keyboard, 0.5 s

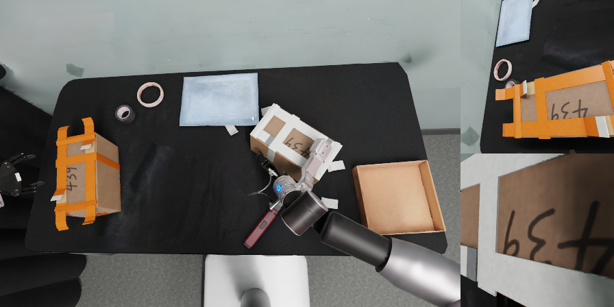R 52 794 211, -21 74 64, 65 59 -48, 69. L -586 665 163, 42 75 52, 11 52 -85, 69. Camera 863, -8 96 29, 100 8 0

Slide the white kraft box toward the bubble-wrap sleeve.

R> d2 f1 w8 e2 L> a8 f7 s5 q1 l2
